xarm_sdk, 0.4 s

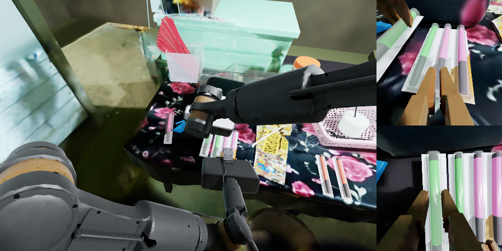R 731 -81 49, 38 -11 -92, -28 -96 1, 12. L 644 -124 30, 85 -9 -52, -10 -99 0, 3. Base. Head 0 52. Camera 341 -4 545, 64 0 -76, 0 -100 0
right.set_servo_cartesian([730.9, -81.3, 48.8, 179.6, -23.4, -15.9])
right.set_gripper_position(145)
left.set_servo_cartesian([644.4, -123.8, 29.8, 179.8, -58.8, -5.7])
left.set_gripper_position(37)
base.move(0.0, 0.0, 0.0)
head.move(0.0, 51.6)

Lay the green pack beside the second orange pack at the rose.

right.set_servo_cartesian([729.6, -79.7, 95.0, 179.7, -23.5, -15.9])
right.set_gripper_position(62)
left.set_servo_cartesian([643.1, -123.5, 27.9, 180.0, -58.2, -5.6])
head.move(0.0, 51.5)
